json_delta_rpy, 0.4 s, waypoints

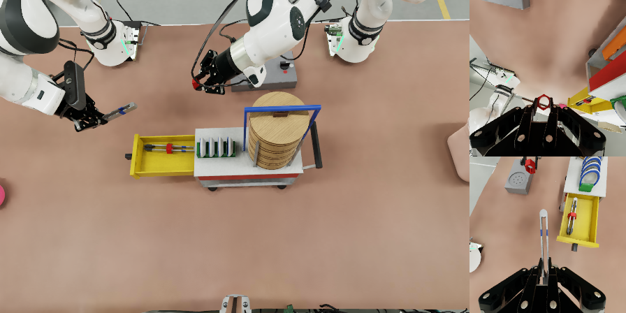R 452 -387 254, -12 32 -94, 96 26 -3, 16. L 329 -100 256, -4 -74 -67, 95 18 -26, 32. Camera 829 27 933, -35 -2 -94, 0 100 -2

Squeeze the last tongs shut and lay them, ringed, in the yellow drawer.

{"right": {"position": {"x": -30.1, "y": 38.6, "z": 27.7}, "rotation": {"roll": 1.7, "pitch": -1.4, "yaw": 5.2}, "grip": 0.00}, "left": {"position": {"x": 18.0, "y": -51.4, "z": 36.6}, "rotation": {"roll": -10.8, "pitch": 8.0, "yaw": 8.7}, "grip": 0.00}}
